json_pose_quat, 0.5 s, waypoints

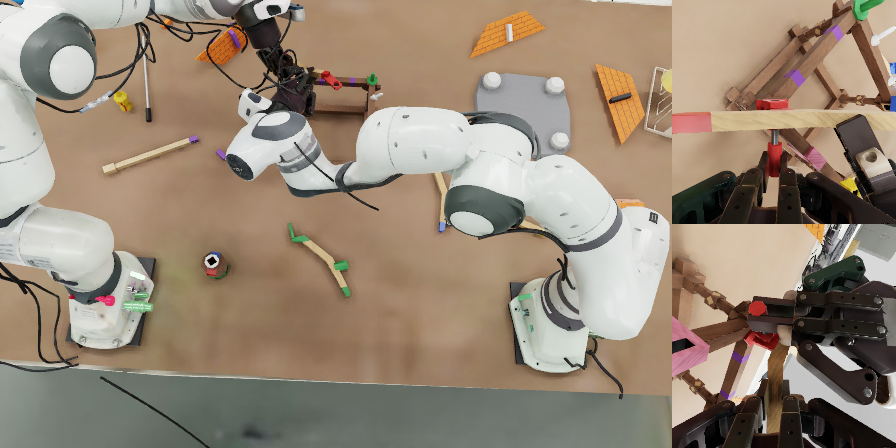R 491 80 210, 89 -32 -31, 43 43 79, 17. L 496 143 166, -35 -36 -87, -60 -63 50, 13. Camera -262 -6 1205, 35 0 -94, 5 -100 2
{"right": {"position": [0.491, 0.080, 0.210], "rotation": [0.555, 0.503, 0.636, 0.184], "gripper": 0.017}, "left": {"position": [0.496, 0.143, 0.166], "rotation": [0.238, 0.897, -0.358, -0.098], "gripper": 0.013}}

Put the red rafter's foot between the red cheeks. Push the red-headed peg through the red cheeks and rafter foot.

{"right": {"rotation": [0.555, 0.504, 0.636, 0.185], "gripper": 0.000}, "left": {"position": [0.507, 0.132, 0.166], "gripper": 0.000}}
